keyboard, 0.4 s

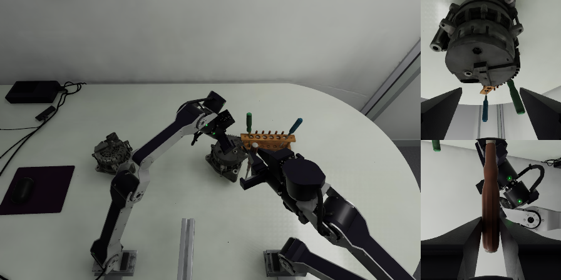R 115 495 302, -40 34 85, -91 -1 -42, 18. L 70 678 473, 53 82 22, -39 0 92, 88. Camera 888, 0 82 57, 100 0 0

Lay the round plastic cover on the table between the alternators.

R> x18 L> d3 f20 w3
